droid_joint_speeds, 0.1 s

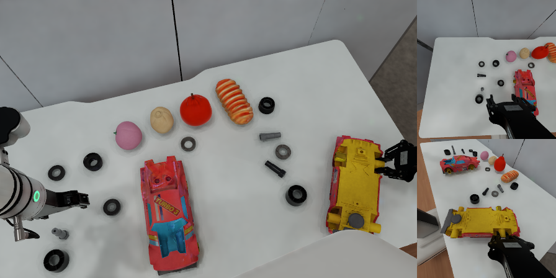R joints 2 68 -104 -63 104 63 -96, 282 -407 63, 28 37 -88, 86 -51 6, 20. L joints -42 -65 119 106 -74 -85 -57, 333 252 188, 18 0 -98, 1 -100 0, 62. Camera 122 48 748, 43 -12 -89, -28 -96 0

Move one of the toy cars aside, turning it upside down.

[0.09, 0.09, 0.02, 0.30, 0.07, 0.12, -0.37, 1.00, 0.00, 0.00, 0.00, 0.00, 0.00, 0.00, 0.00, 0.00]
